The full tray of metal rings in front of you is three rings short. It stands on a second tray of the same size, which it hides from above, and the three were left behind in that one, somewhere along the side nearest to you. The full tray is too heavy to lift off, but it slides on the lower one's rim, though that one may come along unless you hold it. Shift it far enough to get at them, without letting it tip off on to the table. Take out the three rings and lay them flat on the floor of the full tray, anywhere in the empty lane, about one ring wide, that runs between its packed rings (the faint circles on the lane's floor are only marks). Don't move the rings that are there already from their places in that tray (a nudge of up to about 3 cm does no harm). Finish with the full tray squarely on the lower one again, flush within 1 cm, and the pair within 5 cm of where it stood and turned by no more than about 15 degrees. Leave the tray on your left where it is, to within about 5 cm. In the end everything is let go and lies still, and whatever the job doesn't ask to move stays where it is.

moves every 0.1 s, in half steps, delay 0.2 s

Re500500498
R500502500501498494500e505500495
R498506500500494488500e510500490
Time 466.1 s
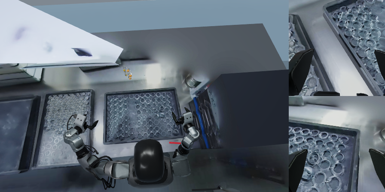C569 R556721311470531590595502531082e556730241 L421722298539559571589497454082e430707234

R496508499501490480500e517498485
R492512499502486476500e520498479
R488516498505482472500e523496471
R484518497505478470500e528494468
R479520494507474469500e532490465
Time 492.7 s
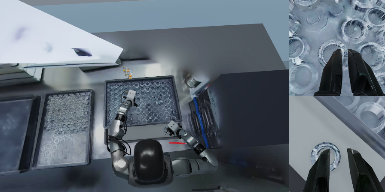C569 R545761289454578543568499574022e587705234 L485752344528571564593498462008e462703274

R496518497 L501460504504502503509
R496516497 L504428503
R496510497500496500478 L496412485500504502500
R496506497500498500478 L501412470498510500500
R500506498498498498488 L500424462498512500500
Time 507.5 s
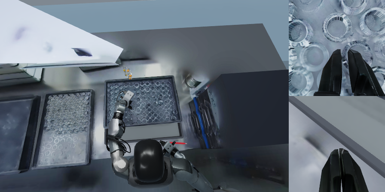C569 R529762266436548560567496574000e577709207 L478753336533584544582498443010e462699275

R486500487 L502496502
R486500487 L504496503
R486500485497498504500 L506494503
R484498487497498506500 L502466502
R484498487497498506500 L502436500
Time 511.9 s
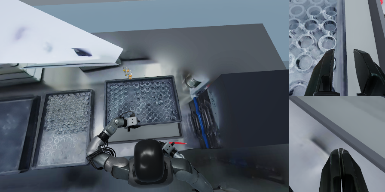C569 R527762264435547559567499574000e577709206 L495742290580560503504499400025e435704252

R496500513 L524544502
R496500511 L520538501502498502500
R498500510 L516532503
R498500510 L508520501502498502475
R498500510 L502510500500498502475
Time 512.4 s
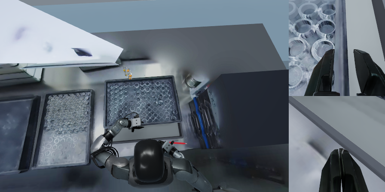C569 R527762267435548559566498575000e577710208 L501750291580560503504499400025e438708254

R498498510502500500500 L505506483494502499485
R500494510 L511506471490502496485
R500492512506500501500 L515506460487502496485
R502490514506502501500 L519504450483504493490
R501488516508502501500 L523504437479508492490
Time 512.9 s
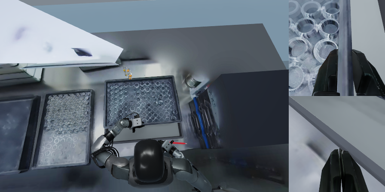C569 R526763267434548558566499575000e577711208 L501750292580560508508502400016e438709253

R503488519508502501500 L527504423475512490490
R503488519508502501500 L527502415477514490490
R503490517508502501500 L526500407475518490490
R503490517508502501500 L527500401475520490490
R503490517508502501500 L527498399477518490490
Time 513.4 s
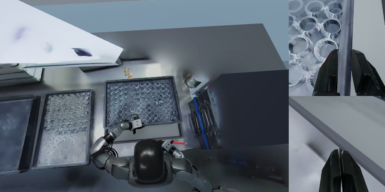C569 R526763267434548558566500575000e577711208 L501750289579559513514502401015e437709251

R503490517508502501500 L526498393477518490490
R503490517508502501500 L527498391477518490490
R504490515506502501500 L527496391476518488490
R502488514506502501500 L526496393476518488490
R502490514506502499500 L526496393476518488490
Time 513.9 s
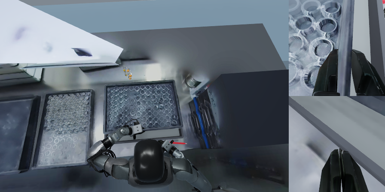C569 R526763267434548558566500575000e577711208 L502750280579559513515502401015e434708246

R502490514508502499500 L527494391475518490490e493506468
R504490515508502499500 L527494389477518490490
R502490514508502501500 L527492391477520490490
R502488514508502501500 L523494398479518490490
R502490514508502499500 L522494406479518490490
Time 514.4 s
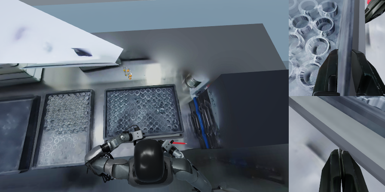C569 R526763267434548558566500575000e577711208 L503750271580559512515500401015e432707241

R502490514508502499500 L521492412479518490490
R502490514508502499500 L522492419477518490490
R502490513506502501500 L520494428479516490490
R502490513506502501500 L519496434479518490490
R502492511506500499500 L513498449485520493490
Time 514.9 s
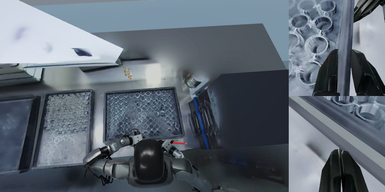C569 R526763267434548558566500575000e576711208 L503750267580559513516501401015e431706239

R501494506504500499500 L508500465488520498490
R501496504 L503504480494518501514
R500498502502498498500 L499506494497516504514
R511494484 L499492492498510502511
R524488464 L498478498
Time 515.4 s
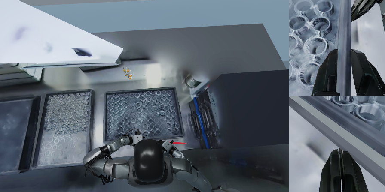C569 R526763267434548558566500575000e577709207 L503750266580560506507500400026e431705239

R539468462 L495452495498498498500
R549452476506500499500 L495434495497498491500
R546442492506500501536 L476434500499492484527
R542440503508500501536 L465438504500490474527
R529454507506500501526 L468456507502492476516
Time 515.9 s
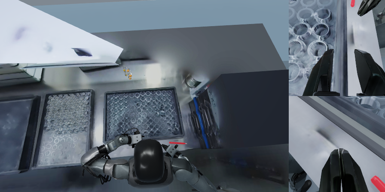C569 R534757259434549557566500575009e580700204 L500742266581558507508501400039e429699238

R519470509506500501507 L484464511505494481500
R511482508 L490478509502496486500
R511488504 L485488504499496492500
R511488504 L485490504499496494500
R511486504 L486490502499496494500
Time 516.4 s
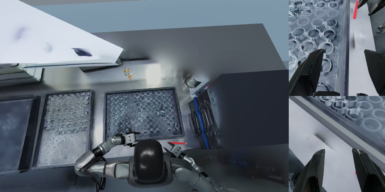C569 R538751259434547558566500575035e582693204 L495736267587548512513501401055e427689234

R510490504 L490492500497496495500
R508494503 L494496501
R505498505
R503498505
R504500503
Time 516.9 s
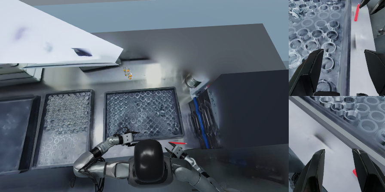C569 R539749259433547558566500575035e583691204 L493734268588546513514501401055e427687233

R504500503
R506500503
R506500503
R506502503
R506500503
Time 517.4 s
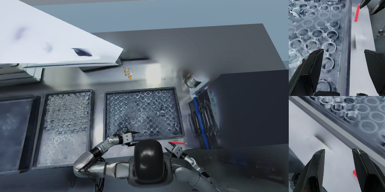C569 R539749259433547558566500576035e583691204 L493734268588546513515500401055e427687233

R506500503
R506500503
R506500503
R506500503
R504502503
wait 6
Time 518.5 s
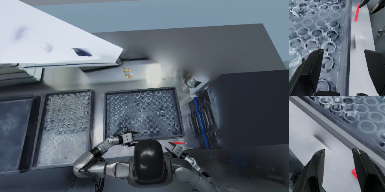C569 R539749259434547558566499576035e583691204 L493734268588546513515500401055e427687233

hold
hold
hold
hold
hold
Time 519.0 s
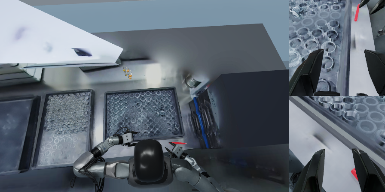C569 R539749259434547558566499576035e583691204 L493734268588546513515500401055e427687233

hold
hold
hold
hold
hold
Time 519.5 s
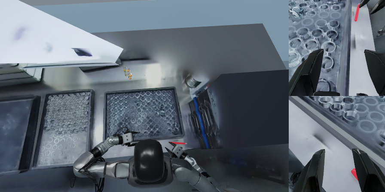C569 R539749259434547558566499576035e583691204 L493734268588546513515500401055e427687233

done
